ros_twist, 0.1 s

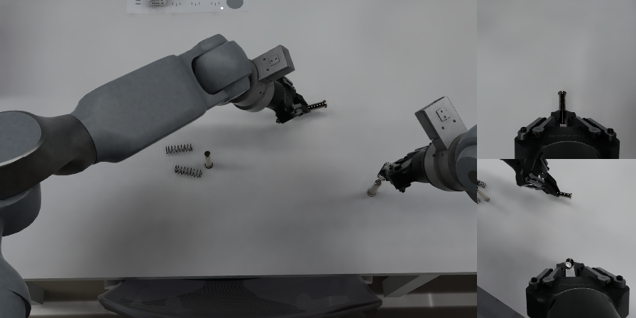R 432 -253 124, 31 18 -93, 50 -86 0, 16. L 597 -138 38, 20 -57 -80, -97 -25 -6, 11. Camera 100 6 1011, 37 -1 -93, -2 -100 0

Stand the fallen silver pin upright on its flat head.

right_twist: {linear: {x: 0.000, y: 0.000, z: 0.000}, angular: {x: 0.00, y: 0.00, z: 0.00}}
right_gripper: {position: 0.009}
left_twist: {linear: {x: -0.015, y: 0.009, z: 0.043}, angular: {x: 0.32, y: -0.38, z: -0.45}}
left_gripper: {position: 0.001}
